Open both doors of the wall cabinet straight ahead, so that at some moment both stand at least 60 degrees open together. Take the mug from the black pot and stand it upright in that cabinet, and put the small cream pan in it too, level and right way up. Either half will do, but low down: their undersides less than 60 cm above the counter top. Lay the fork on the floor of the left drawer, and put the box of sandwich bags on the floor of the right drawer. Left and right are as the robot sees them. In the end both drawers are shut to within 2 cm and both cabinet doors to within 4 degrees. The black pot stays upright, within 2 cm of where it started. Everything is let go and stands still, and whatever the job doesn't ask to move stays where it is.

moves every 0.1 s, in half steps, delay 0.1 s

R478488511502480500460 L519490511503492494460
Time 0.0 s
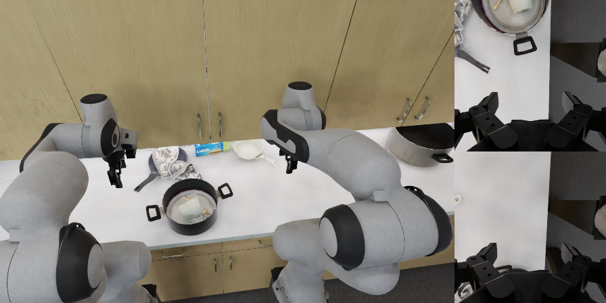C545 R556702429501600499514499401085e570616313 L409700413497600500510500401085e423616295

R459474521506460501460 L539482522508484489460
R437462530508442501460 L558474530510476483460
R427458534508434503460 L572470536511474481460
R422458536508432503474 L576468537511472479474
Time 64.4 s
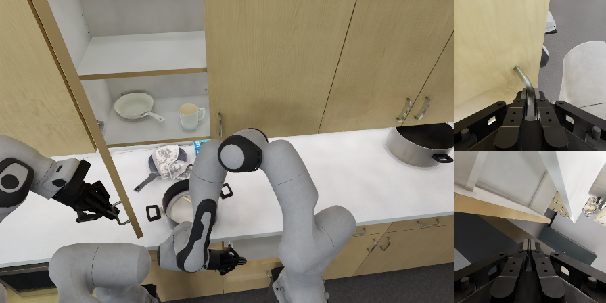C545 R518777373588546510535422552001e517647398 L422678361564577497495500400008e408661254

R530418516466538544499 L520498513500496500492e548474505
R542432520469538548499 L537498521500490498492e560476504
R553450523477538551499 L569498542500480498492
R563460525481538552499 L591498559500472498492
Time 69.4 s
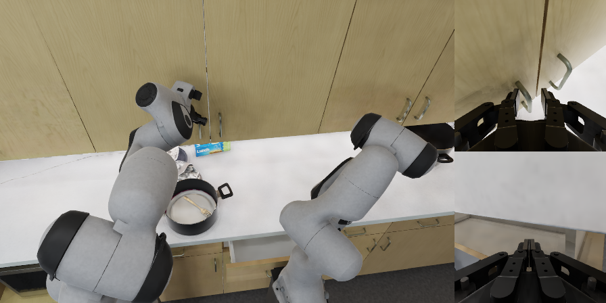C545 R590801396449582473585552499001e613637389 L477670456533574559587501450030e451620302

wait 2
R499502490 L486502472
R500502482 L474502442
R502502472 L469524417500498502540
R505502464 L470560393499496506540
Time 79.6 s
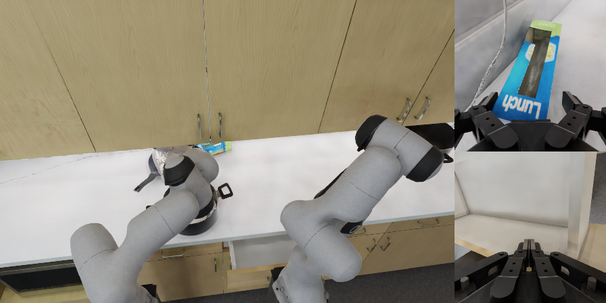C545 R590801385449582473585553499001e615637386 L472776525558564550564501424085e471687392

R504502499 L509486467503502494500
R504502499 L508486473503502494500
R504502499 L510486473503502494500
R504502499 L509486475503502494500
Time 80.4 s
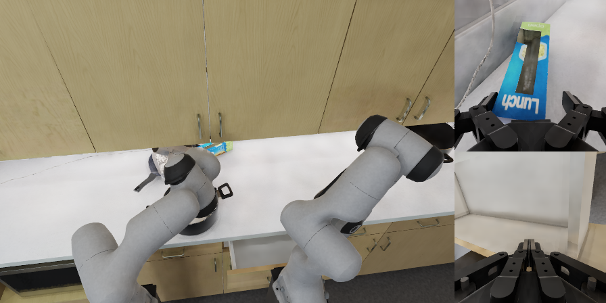C545 R590801385449582473585553499001e615637386 L474775520560563550564500423085e473682390

R504502499 L494496501
R504502499 L495502503
R504502499 L497504504
R504502499 L497506506
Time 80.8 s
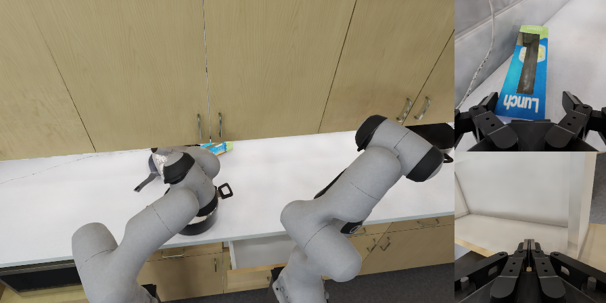C545 R590801385449582473585553499001e615637386 L474773519560562550564500423085e474681389

R504502499 L497504506
R504502499 L497504506
R504502499 L497504506
R504502499 L497504506
R504502499 L497504506
R504502499 L499504504
R504502499 L499504504
R504502499 L499504504
R504502499 L499504504
R504502499 L504506499500502502489
R504502499 L509506495500502502489
R504502499 L511506493500502502489
R504502499 L511504491
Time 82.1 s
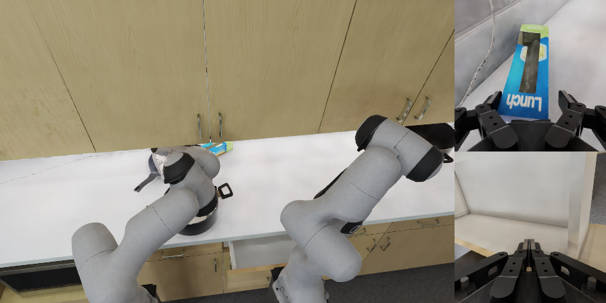C545 R590801385449582473585553499001e615637386 L474774519560562550564500423075e474681389

R504502499 L511504491
R504502499 L509504493
R504502499 L507504493500500502460
R504502499 L507504493500500502460
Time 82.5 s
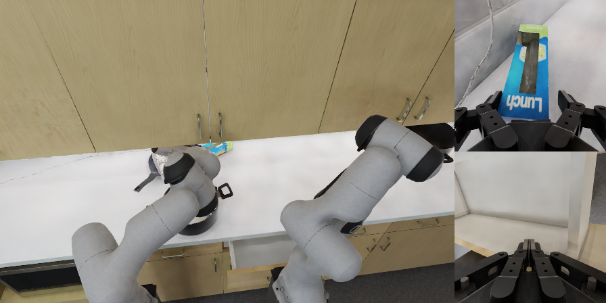C545 R590801385449582473585553499001e615637386 L474774519560562550564500423074e474681389

R504502499 L505502495500500502460
R504502499 L503502494500500500460
R504502499 L499504496500498500460
R504502499 L497504495500498500460
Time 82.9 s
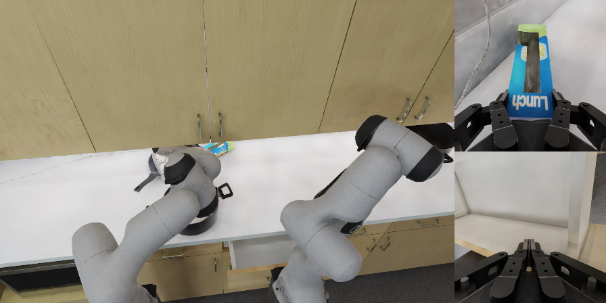C545 R590801385449582473585553499001e615637386 L475774519561562549563500422050e474681389

R504502499 L497504495500498500460
R504502499 L497502495
R504502499 L497502495
R504502499 L497502495
R504502499 L496502497
R502486518 L499494496
R499470538 L499486496
R497450548 L513476480503498494490
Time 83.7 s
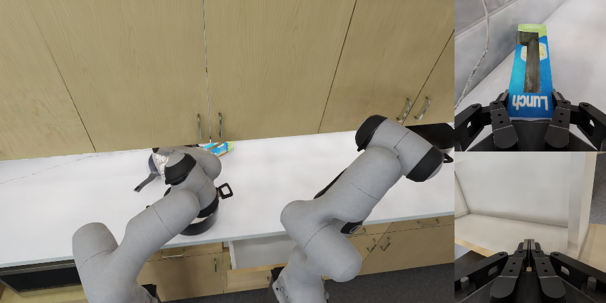C545 R591801386449582474585553499001e615636386 L475774518560563550563500423050e475681388

R492430555 L527466463507498491490
R487414549 L568454445510510473490
R485404536 L606442432512520457490
R486406510 L631430425514530445490
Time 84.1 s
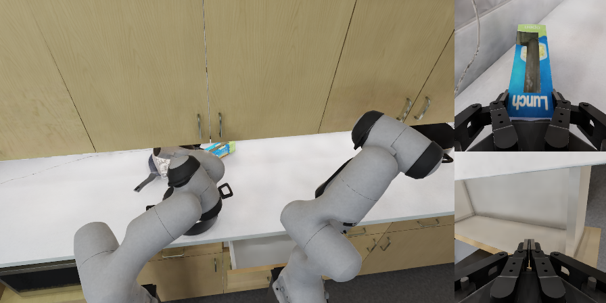C545 R592794391450582473585552501001e609630383 L480774513563560549562500421050e478680385

R487412490 L641420428514532439490
R488436466 L640410422514532441490
R489458450 L634402417514532443490
R490480438 L620398405512530455490
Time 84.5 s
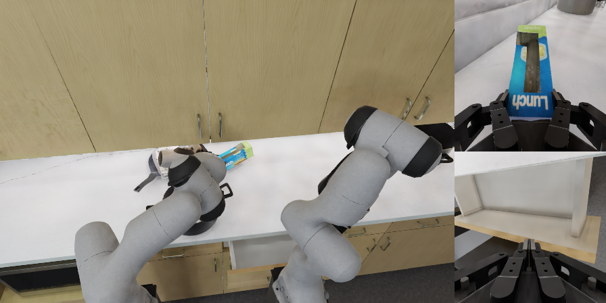C545 R592783387451583473586551500001e600621375 L499771500582543537546489412050e480676382

R496492429 L610396392511528465490
R504504430499502504499 L593396378507526479490
R509512433501504504499 L585398362506526489490
R514528456505510509499 L571402350502526500490e519390402
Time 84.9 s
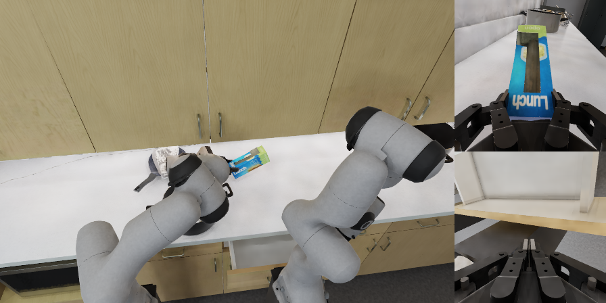C545 R592782376449582474585553498001e599618370 L515764484592531525530487405050e482670376

R517544476508516515499 L560404343501524506490e515384389
R519560495511520522499 L546408339502524512490
R519574509511524526499 L539414334502522516490
R519584521512528528499 L531424333501520520490
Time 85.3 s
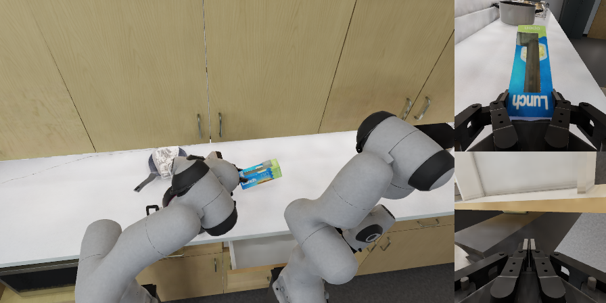C545 R594784369443580480582557495001e606621367 L524758461591539513518489402050e487659360

R519588527512530530499 L529430332499518522490
R518590529512530532499 L523442330500516526490
R516588530514530532499 L517450329498516528490
R517586535514532532499 L507466327498512532490
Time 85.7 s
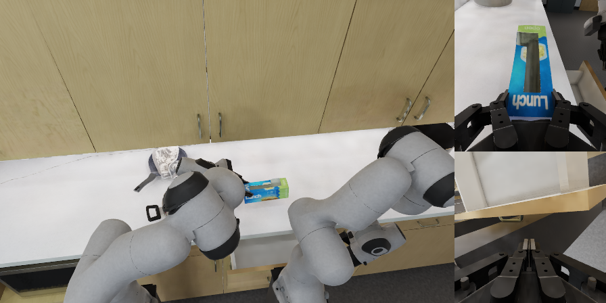C545 R597793367433574492574566489001e621632364 L528753437583555505510494401050e487647338

R517584535514532532499 L500478326497508534490e430422351
R513564536511524524499 L485500330499504538490e428440349
R509546536508516517499 L474518335500500542490
R503528537505510511499 L465534340501498549490
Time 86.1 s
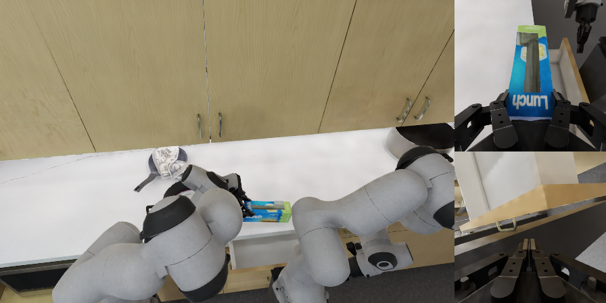C545 R599802367425566504565574484001e632643358 L527753413569572504507499400050e480639314

R501514538503506508499 L463542346501496551490
R501508538503506506499 L476526394499498534490
R501506538503506506499 L490510442498498516490
R501508534503504505499 L498498484495500503490
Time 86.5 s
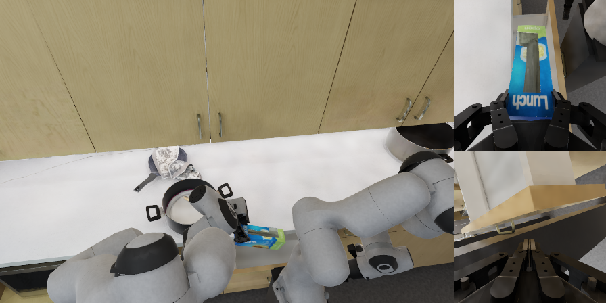C545 R600804368424564507563576483001e635647357 L521759391550586508509504400050e470638293

R501510524 L503494508494498499490
R498510514 L507492511494498499490
R497508504 L511494508494500499490
R498504498 L514494500492500497490
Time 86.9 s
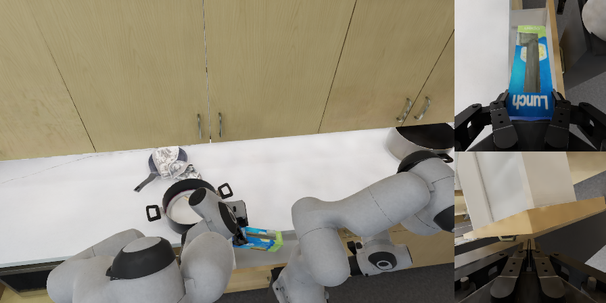C545 R600805372423563508561577483001e635648359 L519760390548587509510505401050e469638292

L519494496492502497490
R503496496 L517494492494502497490
R503496496 L513496494
R503496496 L507498493
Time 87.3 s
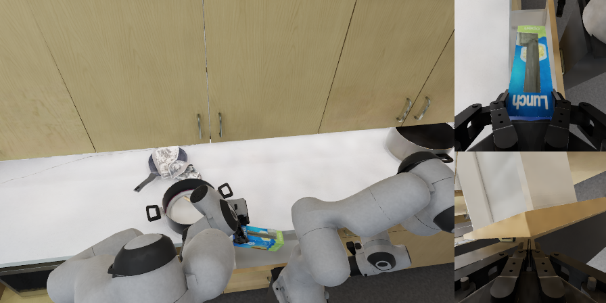C545 R599806372422563508561578483001e636649360 L521759391548587507509503400050e470638293

R503496496 L501500494
R503496496
R503496496 L496502499
R502496498 L496502501
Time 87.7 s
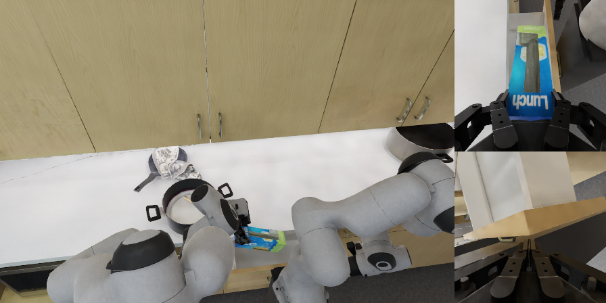C545 R599806372422563508561578483001e636649359 L522759390550587506509501400050e469637294

R500496498 L496502501
R500496498 L496502501
R500496498 L496502501
R500496498 L496502501
R498496498 L496502501
R496496499 L496502499
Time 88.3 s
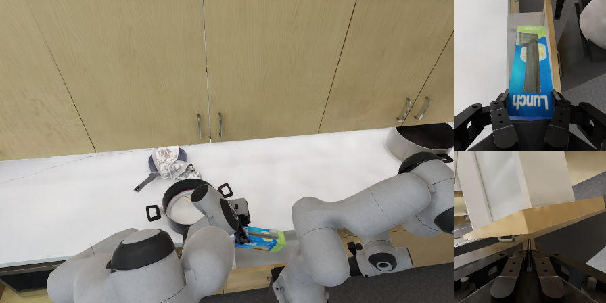C545 R600806372423563509561577483001e636649359 L522759390549587506509501400050e469637294

R496498499
R496498499
hold
hold
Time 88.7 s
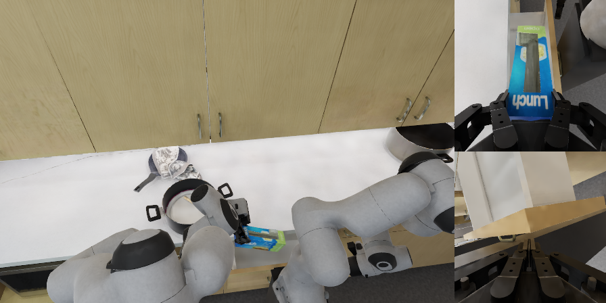C545 R600805372423563509561577483001e635648359 L521759390549587506509502400050e469637294

hold
hold
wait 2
L512532498500494500490
L525564497500488500490
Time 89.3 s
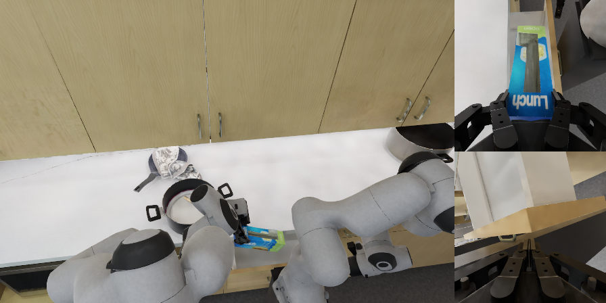C545 R600805372423563509561577483001e635648359 L521759390549587506509502400050e470637294

L536592499500480500490
L547608508502476500490
L552614521504474503490
L553618529506472503490
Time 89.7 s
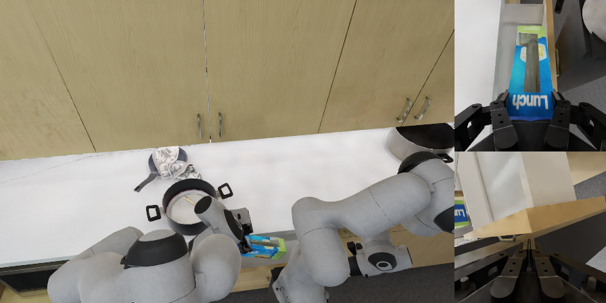C545 R600805372423563509561577483001e635648359 L524770385548587507515499401050e474641295

L550622531505472505490
L550626531505470505490
L544610534502462500490
L540592536501454494490e547618484
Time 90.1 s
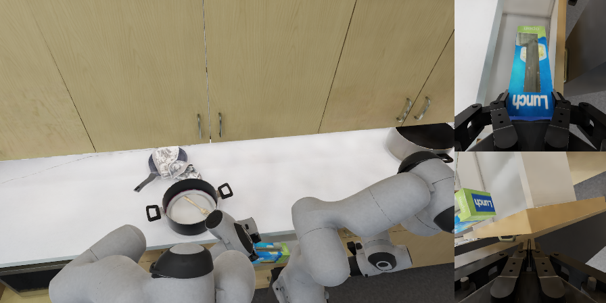C545 R600805372423563508561577483001e635648359 L531785385546588512526500403050e482653295

L533568539497450490490e536594491
L527552538496448487490
L519548537493450489490
L513548536489452488490
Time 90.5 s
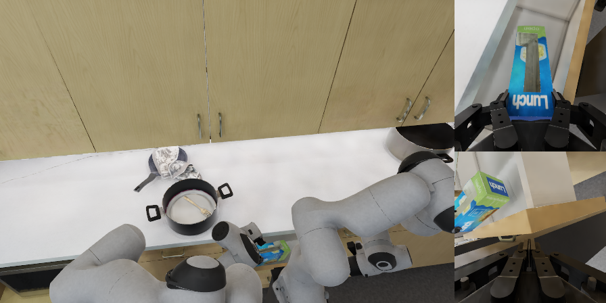C545 R600805372423563508561577483001e635648359 L534793387545587520546497411050e486663294

L510552534486452488490
L507556535486454488490
L505558535486454488490
L506560531486456488490
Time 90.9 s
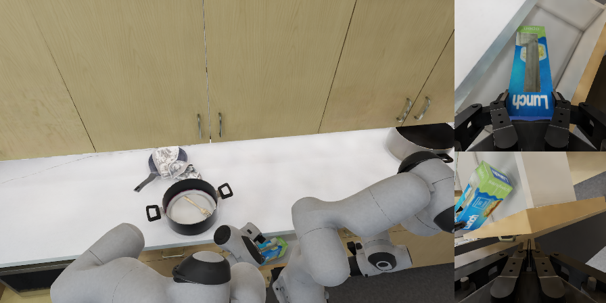C545 R600805372423563508561577483001e635648359 L535797389544587522562488423050e489665297

L504562531486456488490
L498568528483454490490
L494572529483456490490
L490576529485456492490e527566524
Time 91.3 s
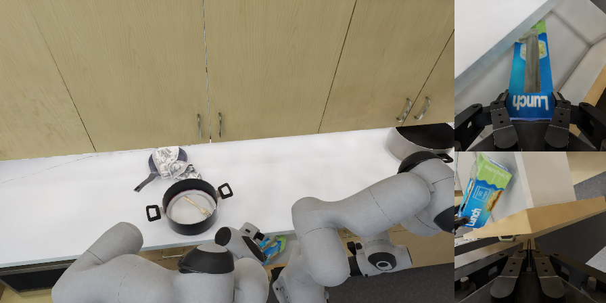C545 R600805372423563508561577483001e635648359 L537800390546586524574478436050e491665302

L488572529487464494490e524568517
L486570528490468499490
L484568528494474499490
L482566526494474499490
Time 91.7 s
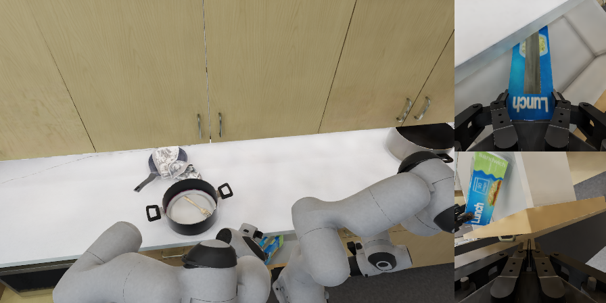C545 R600805372423563508561577483001e635648359 L538804391546586524580471448050e493667304

L483560524496480501490
L483554524498482502490
L483548522498486502490
L483544522498488502490
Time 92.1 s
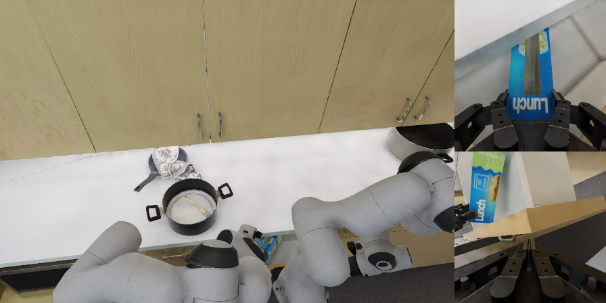C545 R600805372423563508561577483001e635648359 L537806392545586524583470452050e493669305

L485542520500488502490
L485542518500488502490
L485540518500490502490
L486534514502494502490
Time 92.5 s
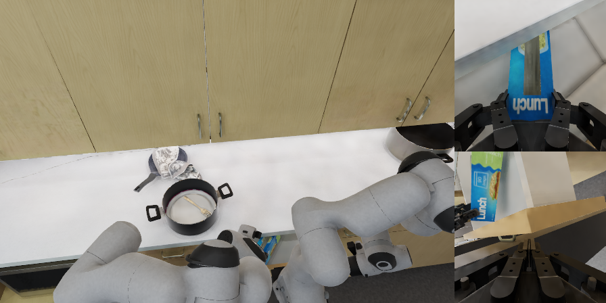C545 R600805372423563508561577483001e635648359 L537808393544586525584469455050e494671306

L486524512
L491512507
hold
L500494498
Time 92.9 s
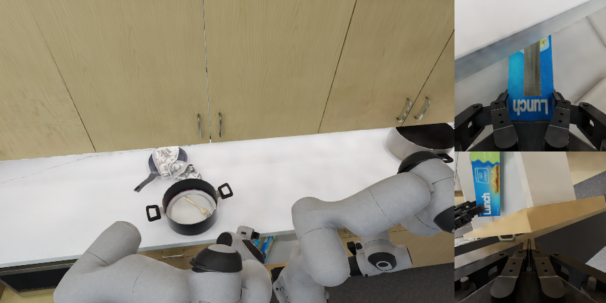C545 R600805372423563508561577483001e635648359 L535812395543586527586471457049e495676306

L503494496
L503494496
L503494496
L503494496
L503494496
L503494496
L503494496
L503494496
L503494496498502498514
L503494496498502498513
L503494496498502498513
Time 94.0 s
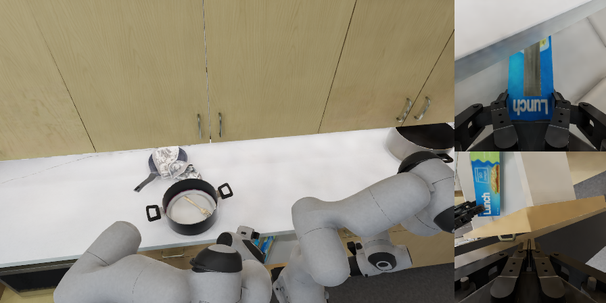C545 R600805372423563508561577483001e635648359 L535812395543586527586471458051e495676306

L501494496498502498510
L500494498
L498492500
L498492500
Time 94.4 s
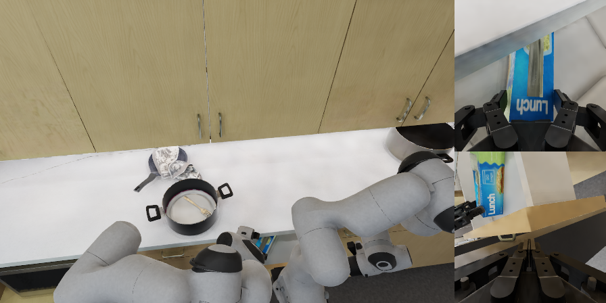C545 R600805372423563508561577483001e635648359 L536812395543586526585470457062e495676306

L498492500
L498492500
L498492500
L500492498
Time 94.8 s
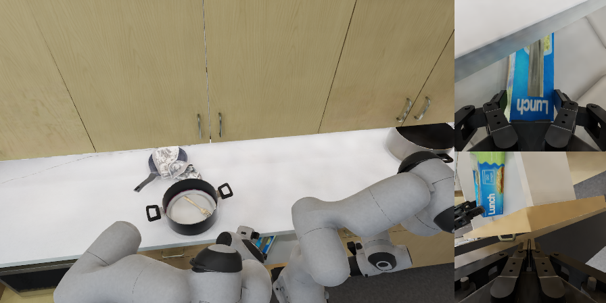C545 R600805372423563508561577483001e635648359 L535812395543586526585470457062e495675306

L501474494509518505500
L502456488517536510500
L502442482524550513500
L502436474526558518500
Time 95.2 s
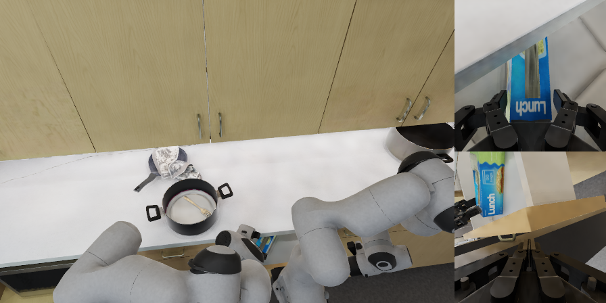C545 R600805372423563508561577483001e635648359 L536809395545585527581474448062e494674304

L498436471526562520500
L496438471526562520500e464488426
L491430475522564519500e462478436
L485422478519564521500
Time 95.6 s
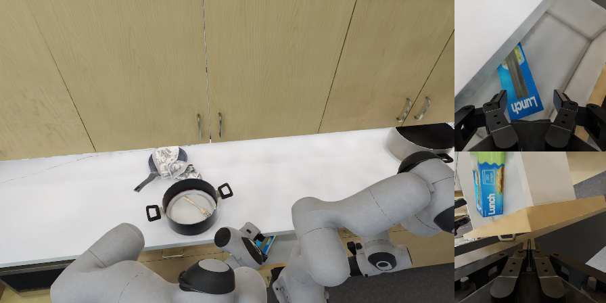C545 R600805372423563508561577483001e635648359 L537799392546585526563489423062e489671295

L465414479514560528472
L447408477512554534472
R497500508498500502499 L413420474508538545472
R492498515 L389434471507522555486
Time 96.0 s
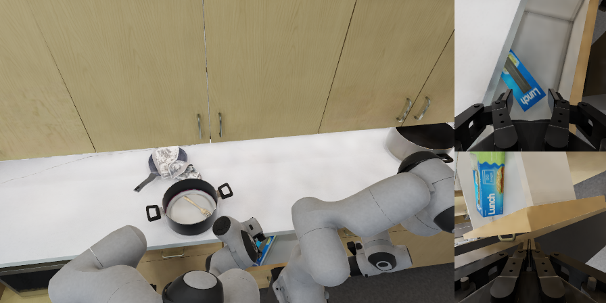C545 R600805372423563508561577483001e635648359 L531787391541589521538504407041e483665287

R493498521499500506499 L365452469512506562500
R492498529501502510499 L357462470518496563500
R491500535502504516499 L352474476526490560500
R494502542503506521499 L349482483533486557500e431524412
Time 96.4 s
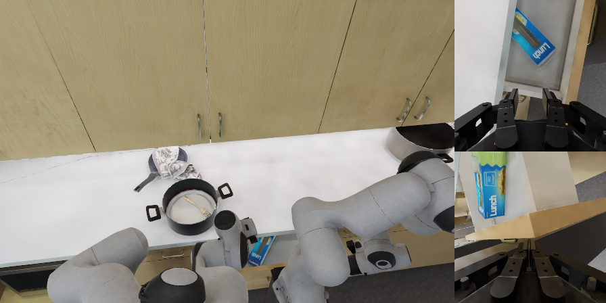C545 R599804373422562508560578482001e635649359 L511780387512597523529519406034e476656283

R495508552505508525499 L348492493541482554500e429560397
R496512560506510529499 L346500501549480553500
R494514576510514534499 L352512516555480552500
R492514588511516538499 L359522527561482553500
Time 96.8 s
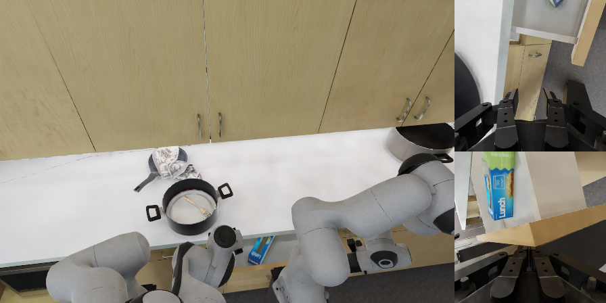C545 R598804377416554510552584482001e637652360 L485780381483593532530536412034e466657272

R490514604514520542499 L374542537565482553500
R490514616516522547499 L387556541565484553500
R489514628517526551499 L413586549565486553500
R487514638521530553499 L438614552563488553500
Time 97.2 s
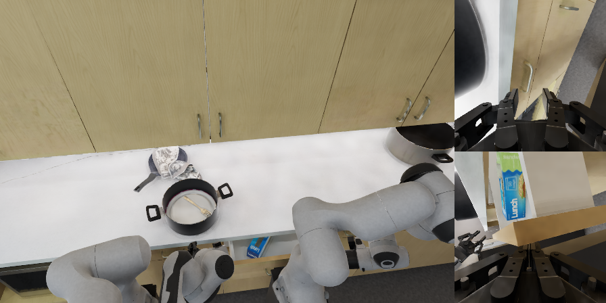C545 R597804385408537514535592483001e642663359 L462786379455576548526562426034e458674261

R488516644523532556499 L464646556563490553500
R488516648524534558499 L478670560561492553500e522752543
R489514642523532554499 L496634560547498539500e537688552
R492514632523532550499 L508596558531500522500
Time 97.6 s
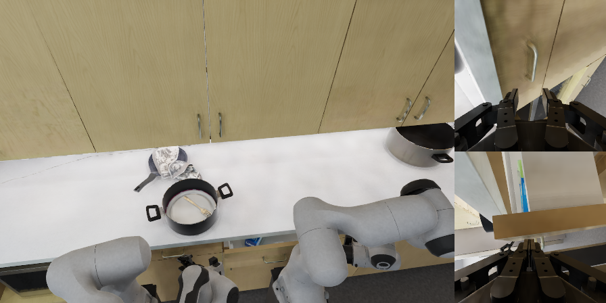C545 R595805399404513525510599488001e646679358 L452803380435548559512583446034e455699258

R494514614521528541499 L516554549517502510500
R499512599517526535499 L520524533512502504500e550516535
R503510579513522524499 L522514517510504501500e547492529
R507506566510518517499 L523516509508504499500
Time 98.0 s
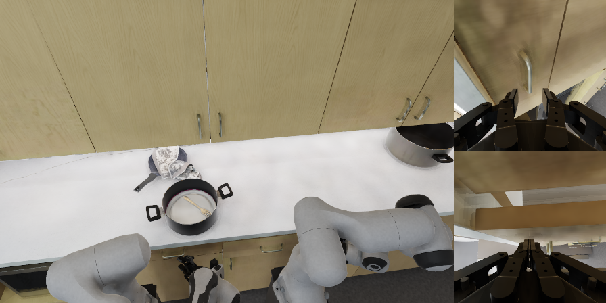C545 R592806410406493532491600496001e647695356 L451810386431537562505588453034e460711263

R511500552506516513499 L520520501
R512498546505514509499 L510514497e524486513
R514496542505514507499 L504506499
R514496542503514506499
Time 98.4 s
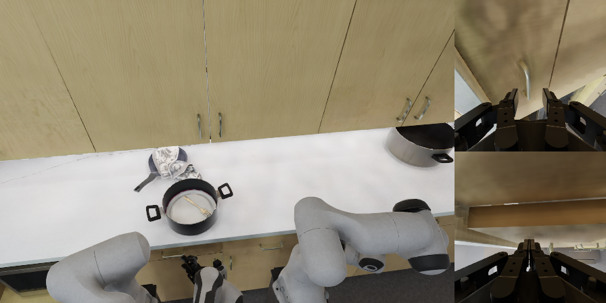C545 R592807412406488533487599498001e646700356 L454812387432536564505589455034e464710266

R515496540503514506499 L494500497
R515496540503514506499 L492500497
R515496538503514505499 L492498499
R514496532504510503499 L494496501
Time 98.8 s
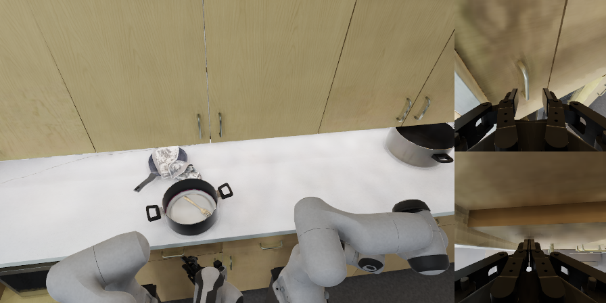C545 R592807414407487536485599498001e646701356 L454813387432536564505589455034e465709266

R511498522504506501499 L496494501
R507498509 L497494504
R504498503 L498494502
L498496502
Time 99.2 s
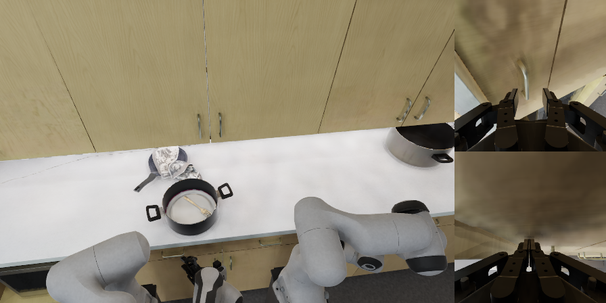C545 R593807417409486538485599500001e646702356 L454813387432536564505589455034e465709266

L500496500
hold
hold
hold
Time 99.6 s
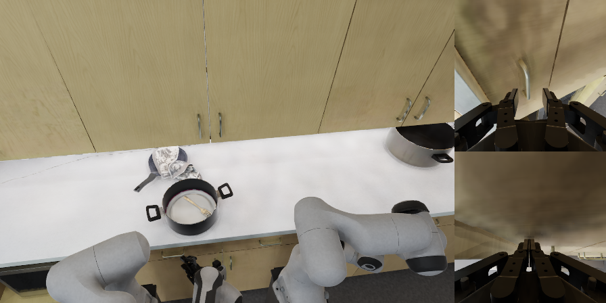C545 R593807417409486538484599500001e646702356 L453812387432536564505589455034e465709266

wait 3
R509492467 L488506513
R515484435 L476512525
R524476412500500500540 L463520537e532514529
R527470395498498500540 L451528548e541520540
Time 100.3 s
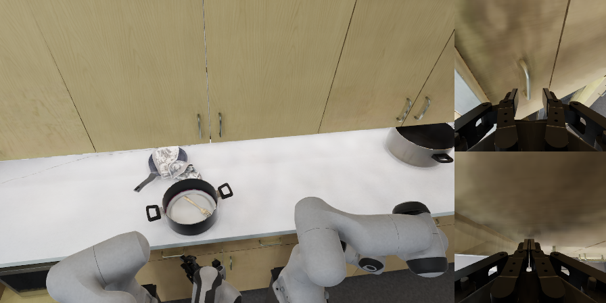C545 R595806416410485540484599501002e646702355 L452812388432536564505589455034e466709267

R525466388498494498540 L451530548
R521462388499490496540 L456528542
R502470411499486496540 L471522536
R485478431499484496540 L482518532e524518530
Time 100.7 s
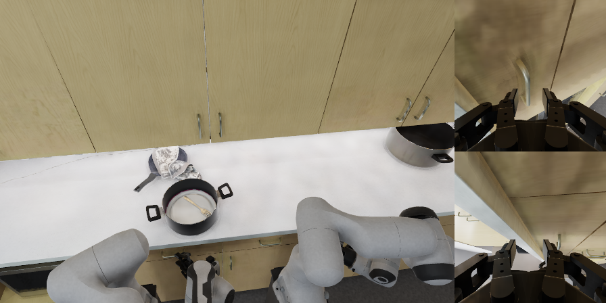C545 R604803406412483545482598503043e647699348 L446815392432538562507588454034e472709271

R471486450499482496537 L488514527e515516522
R464492457499482496525 L491512521
R462494456499482496514 L492512513
R464494457497482495500 L495510509
